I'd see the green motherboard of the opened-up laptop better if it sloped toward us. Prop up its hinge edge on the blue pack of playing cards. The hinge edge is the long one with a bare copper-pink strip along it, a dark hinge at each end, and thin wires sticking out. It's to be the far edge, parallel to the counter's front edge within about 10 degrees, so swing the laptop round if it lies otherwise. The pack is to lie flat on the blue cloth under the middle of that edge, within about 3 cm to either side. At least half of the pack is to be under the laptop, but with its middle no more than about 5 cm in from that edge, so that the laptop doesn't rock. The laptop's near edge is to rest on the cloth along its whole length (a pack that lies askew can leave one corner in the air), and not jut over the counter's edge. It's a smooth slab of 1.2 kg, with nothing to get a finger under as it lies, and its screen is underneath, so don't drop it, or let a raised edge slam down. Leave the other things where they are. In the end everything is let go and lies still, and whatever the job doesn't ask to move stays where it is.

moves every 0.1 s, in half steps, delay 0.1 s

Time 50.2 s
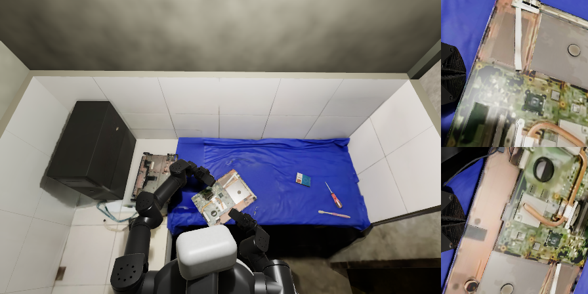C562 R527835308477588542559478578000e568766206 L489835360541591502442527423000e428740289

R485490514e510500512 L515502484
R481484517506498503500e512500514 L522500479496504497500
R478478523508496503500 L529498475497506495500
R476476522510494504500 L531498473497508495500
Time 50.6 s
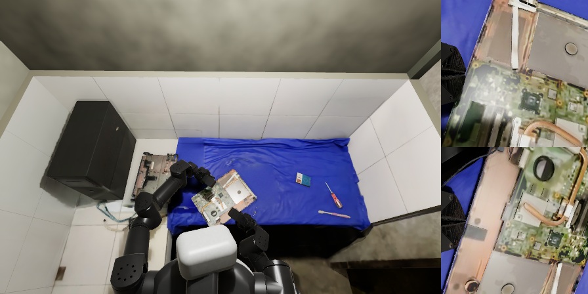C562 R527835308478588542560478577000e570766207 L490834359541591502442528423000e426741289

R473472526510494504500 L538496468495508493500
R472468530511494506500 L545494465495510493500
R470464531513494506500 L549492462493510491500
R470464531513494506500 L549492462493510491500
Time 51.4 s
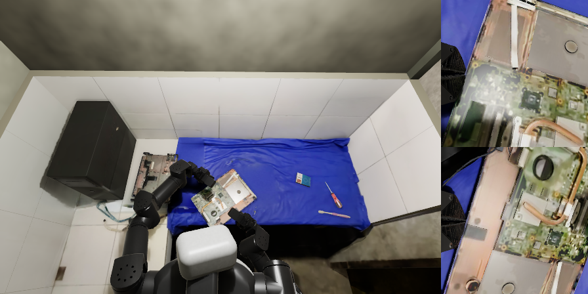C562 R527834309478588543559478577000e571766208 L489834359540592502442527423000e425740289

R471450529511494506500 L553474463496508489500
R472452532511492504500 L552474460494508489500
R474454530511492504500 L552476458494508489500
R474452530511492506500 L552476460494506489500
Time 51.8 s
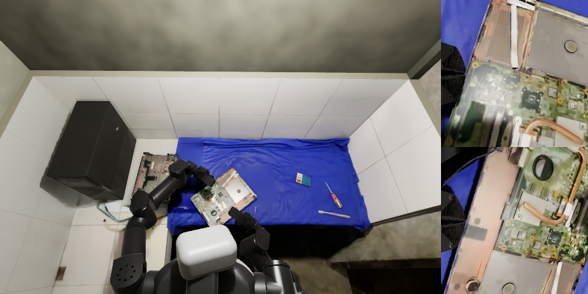C562 R527831309477588542559478578000e573766209 L489831359540591503443528423000e421739289

R476452530511492506500 L550476456494506489500
R480452533511492504500 L551476454494506489500
R476456530511494504500 L552480456494508489500
R475462528511494504500 L554486459494510489500
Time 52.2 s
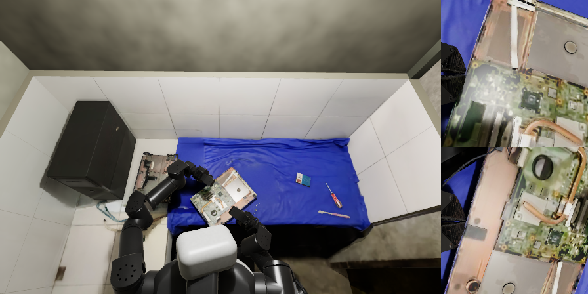C562 R528828310476588542557478579000e575766210 L488828358541591504445528421000e417740288

R471466525511494506500 L554490459493510491500
R471468525509494506500 L554490459493510491500
R471466525511494506500 L554490461494512489500
R471468525511494506500 L554490461494512489500
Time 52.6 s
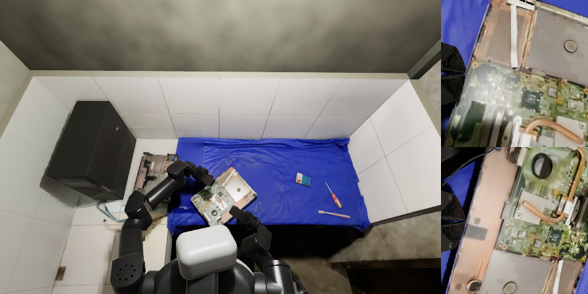C562 R528828310476588542557478579000e575766211 L488828358541591504445528421000e417740287

R469468525511494506500 L556490461493510491500
R470468523509494506500 L558488461493510491500
R470468523509494506500 L558488461494510489500
R470468523510494504500 L559488464496510489500
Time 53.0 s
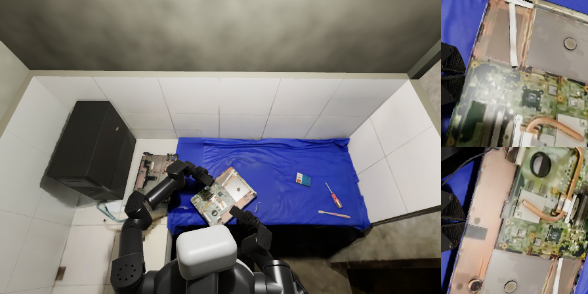C562 R528827310476588542557478579000e575766211 L487828358541591503445527421000e417740287

R470470523510494504500 L559488464496510489500
R470470523511494506500 L558488461494510489500
R470468523511494506500 L558488461494512489500
R470468523509494506500 L558488461494512489500
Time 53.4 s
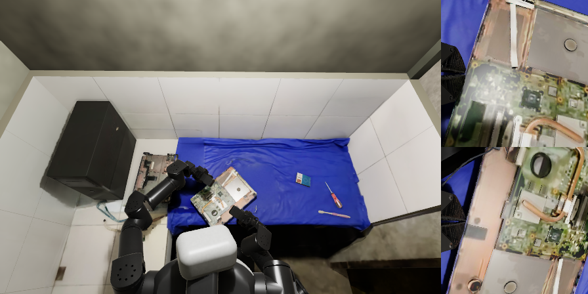C562 R528827310477588542557477579000e575766211 L487828358541591503445528421000e417740287

R470468523509494506500 L558488461493510491500
R470470523511494506500 L558488461496510489500
R472470523511494506500 L559488464496510489500
R471468525509490506500 L554488457494508489500
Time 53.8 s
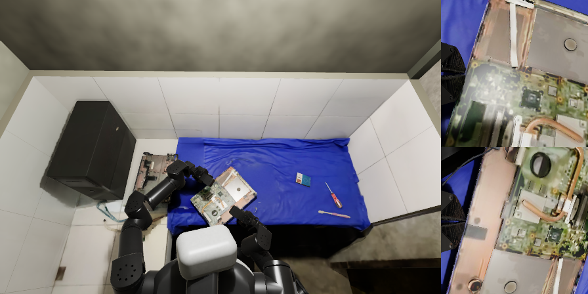C562 R528827310477587543557477579000e576765211 L488828358541591504445528421000e416740287

R474468530509488506500 L549488452492504488500
R479468537511484506500 L544488445492498486500
R483470540509482506500 L543488439493494484500
R483472538507482505500 L544488435491494484500
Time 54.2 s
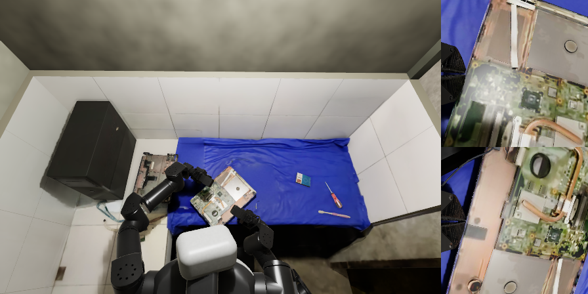C562 R529827312473587541553478582000e578765212 L485828357542591506452528417000e412741285

R481470537509480506500 L546486435491494484500
R477472537509480508500 L549482438493494484500
R476474534507482507500 L550482436493496483500
R472474532507480507500 L552482436493496483500
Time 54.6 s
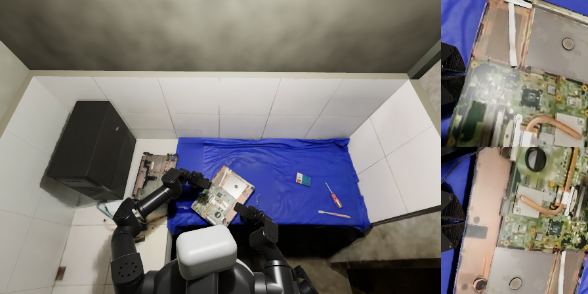C562 R532827316470587538546478586000e582763216 L482828353543590511464528411000e404744279

R467474529507478509500 L552482436491494484500
R467478529505480509500 L556480437491494482500
R467478529505480509500 L556478437493496483500
R461476526505478509500 L555480439495496483500
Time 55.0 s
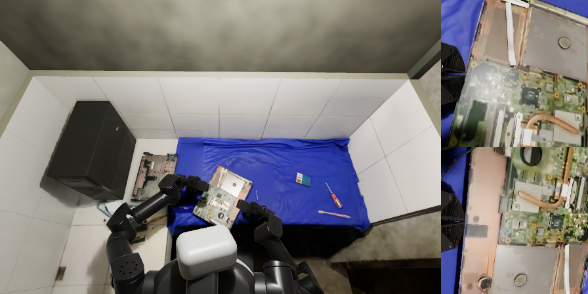C562 R535827321466587534537479590000e586762221 L478828348544588516479527406000e398746273

R459478525505478509500 L557478439495494483500
R457478523505478509500 L557476439493494483500
R456480521503478509500 L559474439493496483500
R453480522503478509500 L559476441495496483500
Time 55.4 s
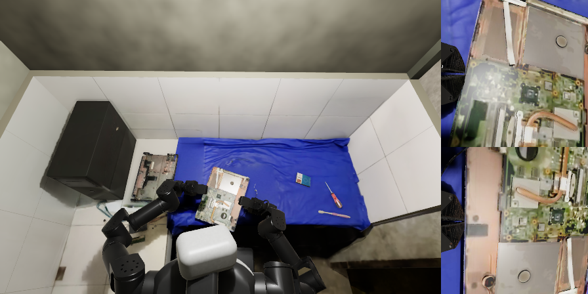C562 R536827325464588531529479593000e588761226 L477827344544587520490527404000e395748268

R450482522502476511500 L559476441495494483500
R446484517502474511500 L559474441495494483500
R448484517503474509500 L561472444497494483500
R444484517503472509500 L560472446497494483500
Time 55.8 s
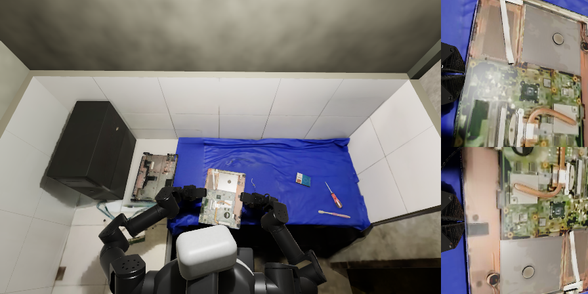C562 R536827330461588528519478596000e590759233 L475827339543587526504527404000e392750262

R442486516501472508500 L562472446497496483500
R440488516501472508500 L564470450499496484500
R439486514501472508500 L563468454498496486500
R437488509501472508500 L562466458498496486500
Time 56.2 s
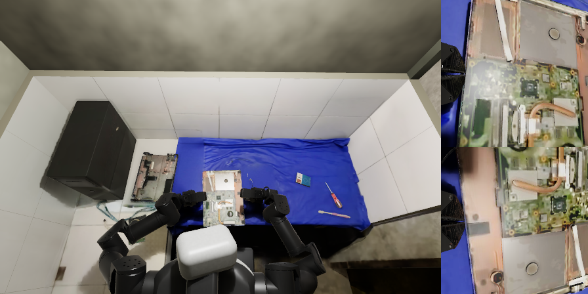C562 R536827336459589523506478597000e590758241 L474828333541586530516526405000e391752257

R439490510501472506500 L563466462501496484500
R438490507501472506500 L565466467503498484500
R434490507503472507500 L562468470502498486500
R434490509503474507500 L562466472502498486500
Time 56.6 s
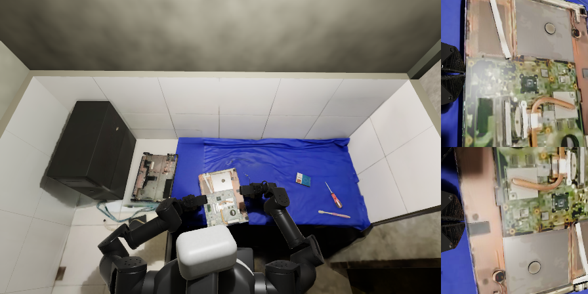C562 R535827341459589518492477597000e589756249 L474827328539586533525525406000e392755252

R434492507501474506500 L561464474502496486500
R434492505501472506500 L563464478504496487500
R434492505501472504500 L562464480504498487500
R432492504501472504500 L562462482504498487500
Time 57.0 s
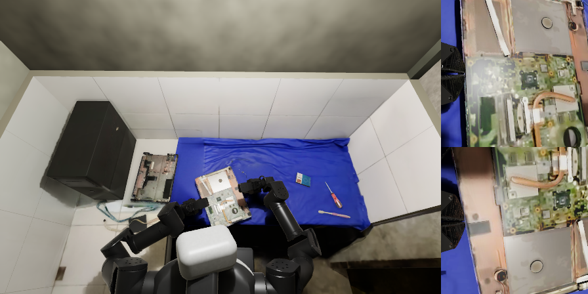C562 R533828346460591513477476594000e586754257 L476827323535586536534524409000e395759248

R430492504501472504500 L559462486506496487500
R433494502501472504500 L561462490506496487500
R433494500501472504500 L560462492506496487500
R433494500501472504500 L560460496506496487500
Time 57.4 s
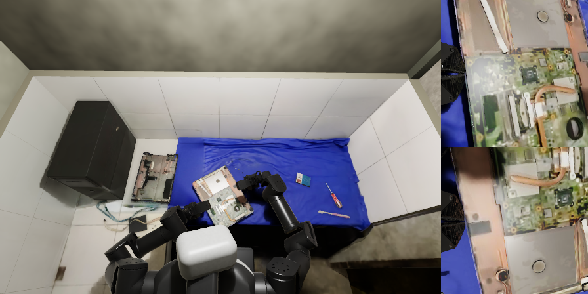C562 R530828351462592510464475590000e583751265 L477827318532587538540524412000e399762245

R431496502501472504500 L559460498508496489500
R431496500501474504500 L559460500508494489500
R431496498499474504500 L559460502508494487500
R431496498499472504500 L558460504508494487500
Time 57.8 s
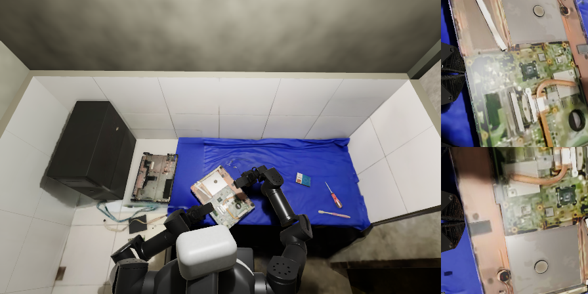C562 R528828355464593507454475585000e579748272 L479828315529587539546523414000e404765242

R429496498501472504500 L553458511510492488500
R436504495501476504500 L550462517512494488500
R439512489499480506500 L547468522512496490500
R445514480497484506500 L538472529512498490500
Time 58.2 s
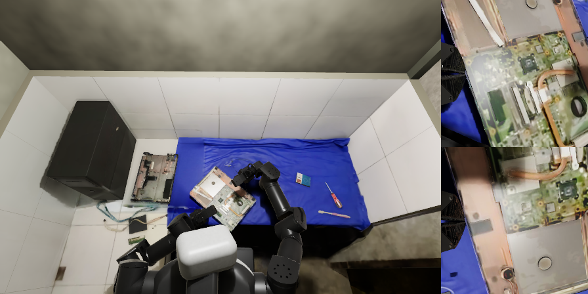C562 R525829358465594505444475579000e573745279 L483828311528587540551522417000e409768239

R449514477497488506500 L533476534512500490500e516506491
R455514480497490508500 L529480531512502492500
R460514483499492506500 L530484526510502492500
R460506485499492506500 L530478524510502492500
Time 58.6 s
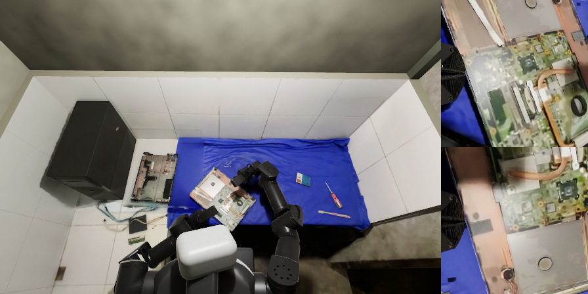C562 R524832359465594504442476578000e570744281 L483832311527588540552522417000e411769236

R464504486499494506500 L525480521507502493500
R470504489499496504500 L519486518507502495500
R477506490 L516492511505502495500
R483506491500496502500 L514496502503500496500
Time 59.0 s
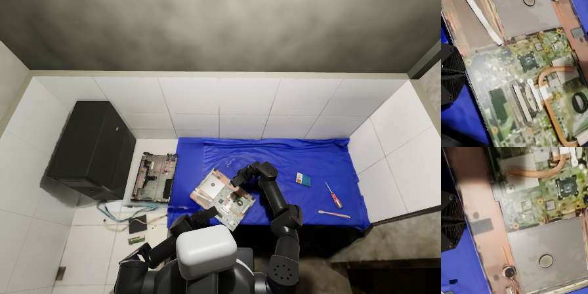C562 R524833359465594504443475578000e569744281 L484833310528588539552521417000e411769236

R487504494 L510496504
R496500501 L503496496500500498500
R505498509500500500500 L496496485498502500500
R505498509 L496498485
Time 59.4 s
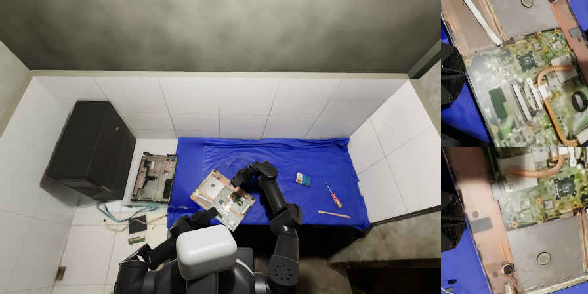C562 R524833359465593504442475577000e569743282 L484833310528587540552521417000e411769235

R510472514 L491476480e496500489
R511448516 L488448476e493498495
R515452519502502500518 L501454492500506500500
R516476511502504498518 L508474514504512501500
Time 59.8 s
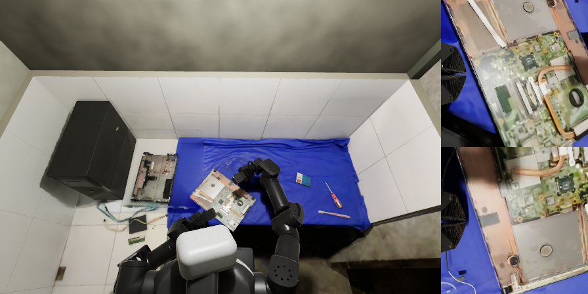C562 R526827362465594504442475578001e570741283 L482827307528588539551520417000e410769234

R518488503500506498515 L508482524506512503500
R511494498500502500506 L504490511502508502500
R512494500500502500500 L506490511502510502500
R516492501500504500500 L505488515503512505500
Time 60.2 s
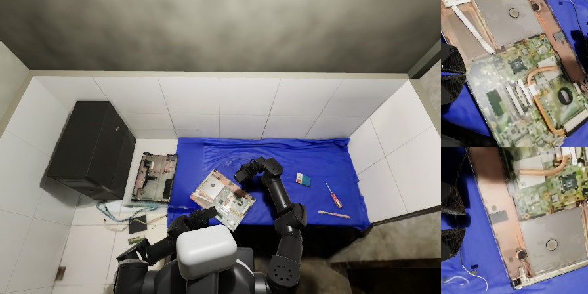C562 R529824363466594506445475579017e573741282 L484823310530587539545523414000e408767241

R518488503500506500500 L508484522503512505500
R512494500 L506490513502508502500
R528482503500508498500 L507478532505518505500
R550468507501514496500 L514464549508532510500
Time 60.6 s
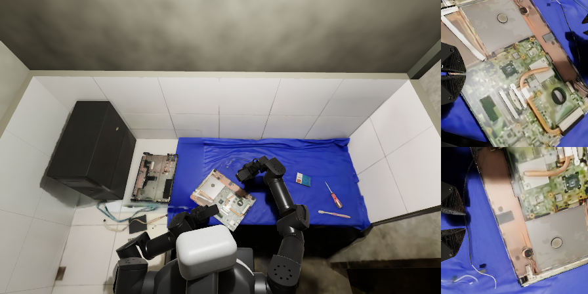C562 R532821364467594507448475582017e576741280 L486820314531587538537526411000e406764249

R561458511503516496500 L510454569512536510500
R559458508503516496500 L507458564508534510500
R544470504502510498500 L496472548507524509500e484462546
R526482503502506498500 L492480533505514505500e490480521
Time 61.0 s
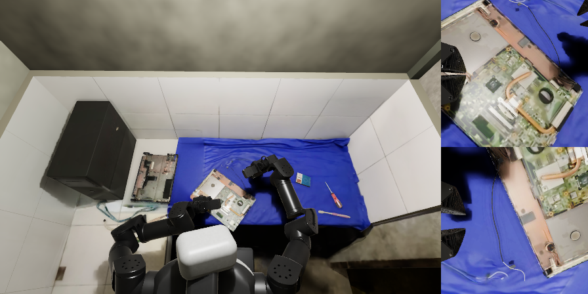C562 R544813366470595512457475587017e583741276 L489812326535586536513533407000e401754264

R520488500500506498500 L496494513499510504500
R520488500 L495490517502510502500
R520488501500504500500 L497490516502510502500
R518490501500504498500 L496494511499508504500
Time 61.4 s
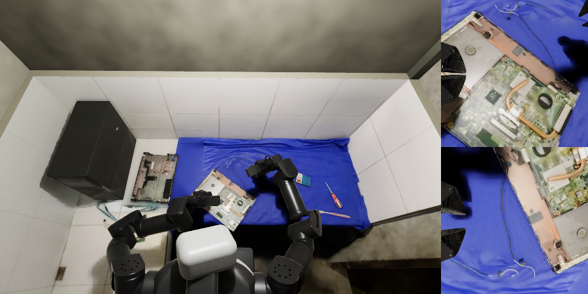C562 R549810366471595514460475588017e586740275 L489809330537586534504535407000e399751268

R512492500 L498494510500506502500
R510494500500502500500 L496496510500504500500
R512494500500504500500 L495496507500504502500
R514494500 L494494509502504502500
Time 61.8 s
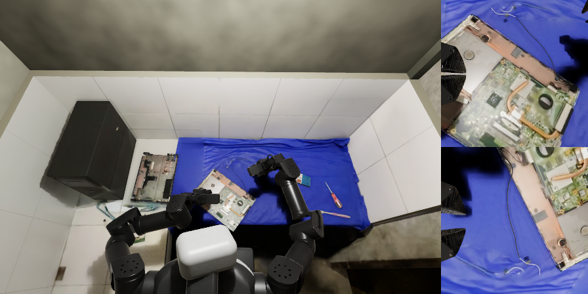C562 R551808367472595515462475589017e588740274 L488808332537587533500536407000e398748270

R511494498500502498500 L497496508502506500500
R510494500 L495498505
R508496499500502498500 L493498505498502502500
R508498499 L497496506500504502500
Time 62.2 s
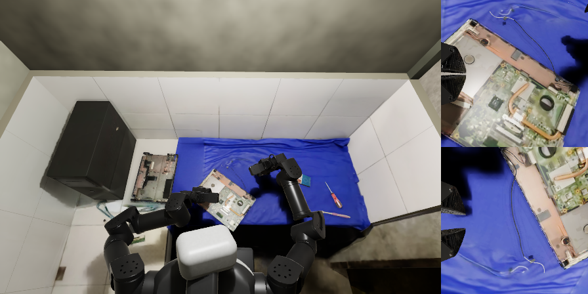C562 R553807367473595516463475589017e589739273 L488806334538587532497536407000e397747271

R508498499 L495498505
R508498499500502500500 L495500503
R508496499 L495500503500502500500
R506498499 L497498504500504500500
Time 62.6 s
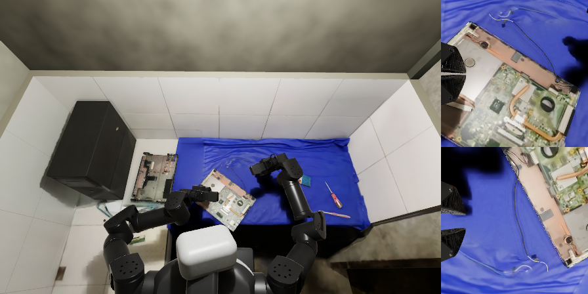C562 R555806367473595516464475590017e589739273 L488805335538587532495537407000e397746272

R506498499500502498500 L495498503
R506498499 L497498504500502502500
R506498499 L497498504
R509498497 L497498504500502500500
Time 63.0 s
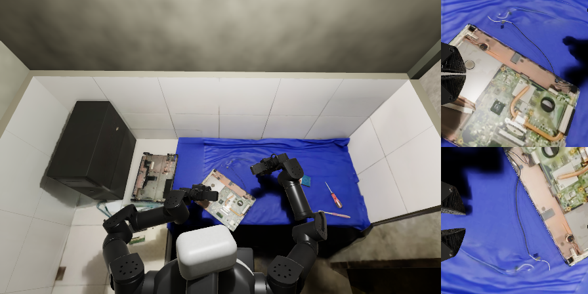C562 R556805367474595517465474590017e590739273 L488805336538587532493537407000e396745272

R508498499500502500500 L498498502500504500500
R506496499 L495500503
R504498499 L495500503
hold
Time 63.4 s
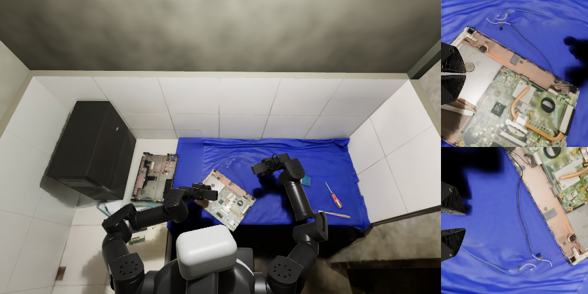C562 R557804367474595517466474590017e591739272 L487804337539587531491538408000e395744273

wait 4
R522510504500506498500e503500496
R581534514505522495500e513500486
R661564520508540487500e527500474
R734584508512552480500e534496465
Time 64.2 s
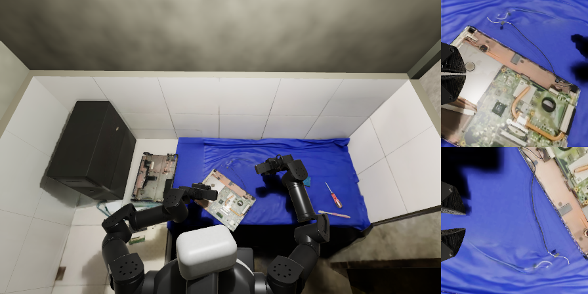C562 R569808370479595523475472593017e593738270 L487804337539587531491537408000e395744273

R778582488515556474500e539494460
R800568457514556468500e537492460
R783546436512548468500e535490463
R727524432509534471500e525490472
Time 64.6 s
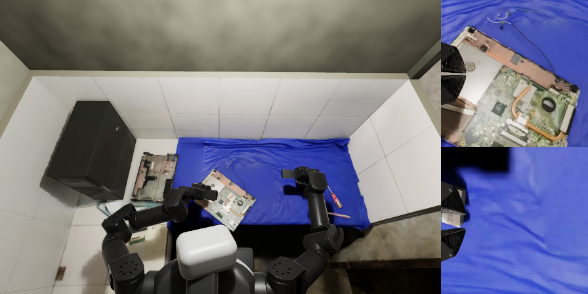C562 R625822367509592537505462592017e600737263 L487804337539587531491537408000e395744273

R643510448503522480500e515494482
R555504477501508492500e505498493
R509502497
hold
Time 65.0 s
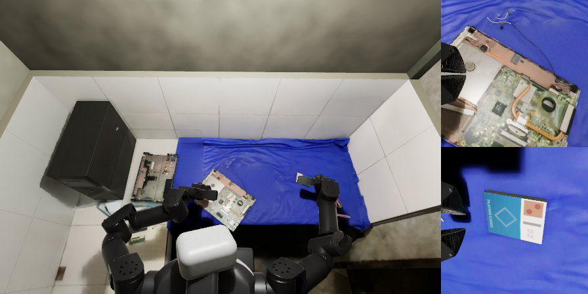C562 R650824359524589538513458590017e603736260 L487804337539587531491537408000e395744273

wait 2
R500512500
R498526500 L500500502
R496530499 L500500502500502500500
R498530500 L500500502
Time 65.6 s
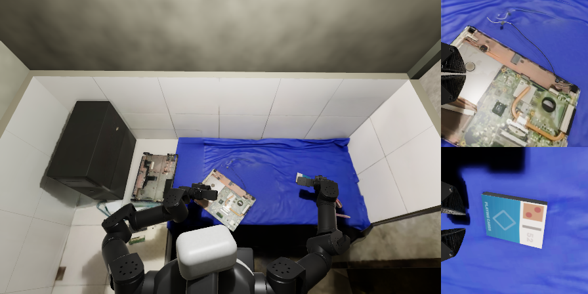C562 R650828359525589538513458590017e602737261 L487804337539587531491537408000e395744273

R500518500
R496516501 L497500504
R491520507 L495500507500504500500
R483516507498500500500 L492500511
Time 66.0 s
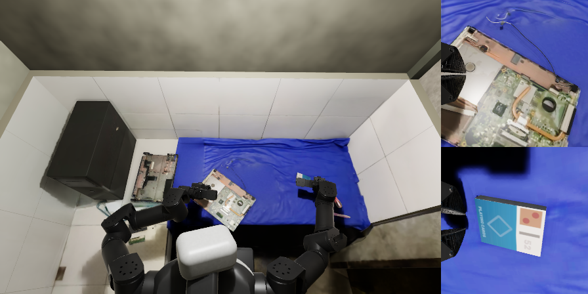C562 R650833359525589538513458590017e599738264 L487804338540587530489537408000e395743273

R480506509 L490500512500504500500
R478500512498498500500 L492500513500506498500
R476500512498496502500 L487502516500506498500
R473498516498494502500 L487504516
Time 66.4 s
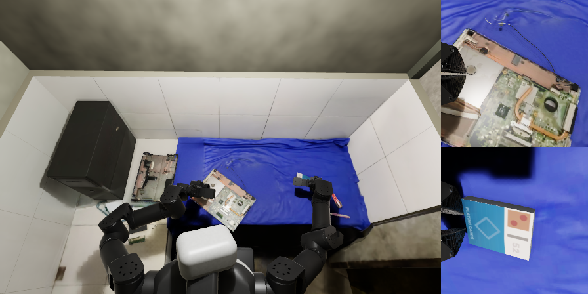C562 R646834360524590537512460591017e597738265 L485804340542586529486537408000e393742273

R471498515498492500500 L487504514500504500500
R471500513498492500500 L492502513
R471502513496492499500 L490502512500504500500
R471500513496492501500 L494502509
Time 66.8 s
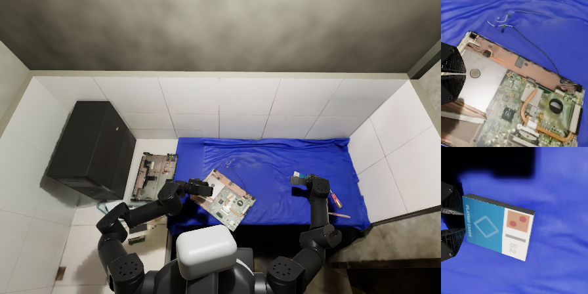C562 R641834362522590536508461592017e597738266 L483805342542586528484537409000e392741272

R469498515498492502500 L492502511500504498500
R474498512498494500500 L492502511
R480500509 L490504508
R478500510498494500500 L497504506500502500500
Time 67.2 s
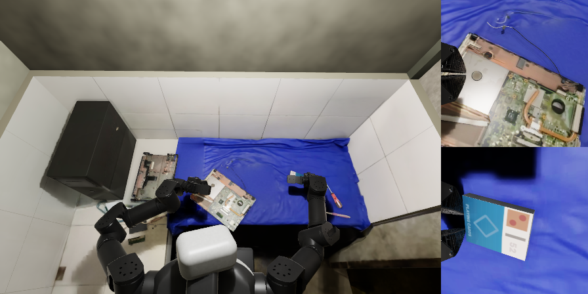C562 R636833365520591536504463593017e595738268 L482806344544586527483537409000e391740272

R474500510498492500500 L497502506500504500500
R467500513498492500500 L494504509500504500500
R468500511496492499500 L492504509
R467500513496492501500 L493504507500504498500
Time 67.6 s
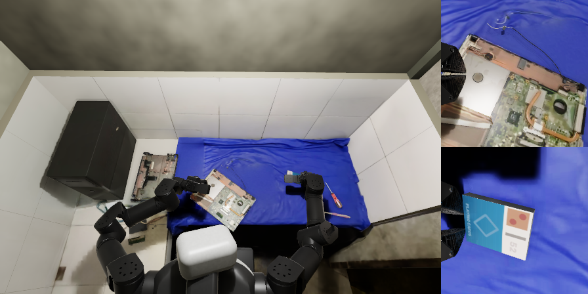C562 R632834366519592535500465594017e594738269 L481806345545586526481538409000e390740272

R480498511 L495502505
R483498507498496500500 L493504507
R475500506498494500500 L495504505500502500500
R465500512498492500500 L495504507
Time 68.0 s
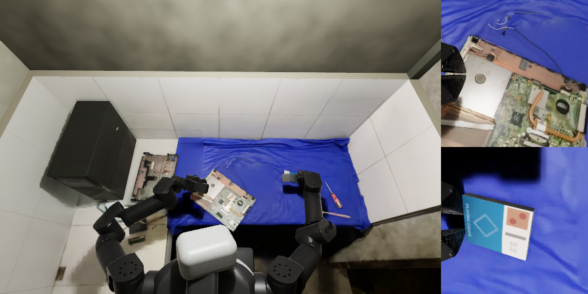C562 R627833368517593534497466594017e593738271 L480807347546585525479538410000e390739272

R468502509498492500500 L494504509500504500500
R468500509498492500500 L494504509
R479498506498494500500 L495504505
R477500506498494500505 L495504503500504500500
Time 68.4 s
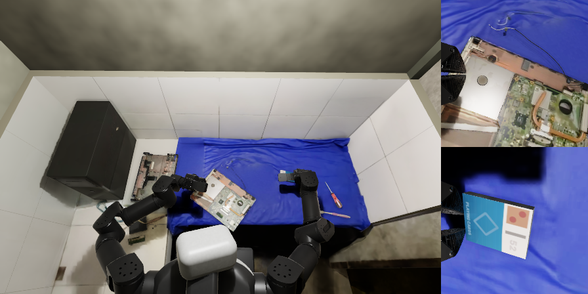C562 R621833369515593533492468594017e592739271 L479807348546585525478538410000e390739273

R473500505498492500505 L497504506
R466500506496492499500 L492506509500502500500
R466500506496492499500 L495506507498504498500
R466498510498492500500 L495506507
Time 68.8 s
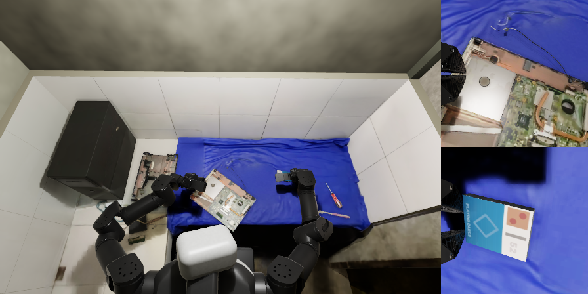C562 R616834370514594532487470595022e591739272 L479808349548585523476538411000e390739273

R479498506 L495504507
R477498504498496500500 L497502506500502500500
R473500503 L497504506500504498500
R467500504498498500500 L497506508
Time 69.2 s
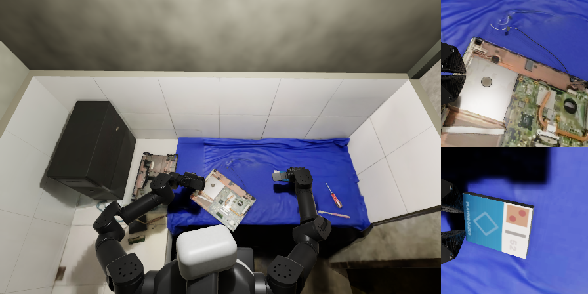C562 R612833371513594531485471595022e590739272 L478809351548585522475538411000e390738273

R465502500496496499500 L495506507500504500500
R465502502 L497504508
R477502502 L497504506
R478502500498500502500 L497506504500504500500
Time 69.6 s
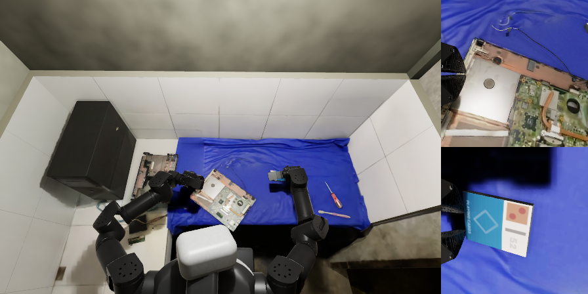C562 R606833371513595530484472595022e589740272 L476810352549585522474538411000e390738273

R474502497 L497506504
R463500502497500504500 L495506505
R464502500 L497506506500504498500
R467498502497500504500 L497506506
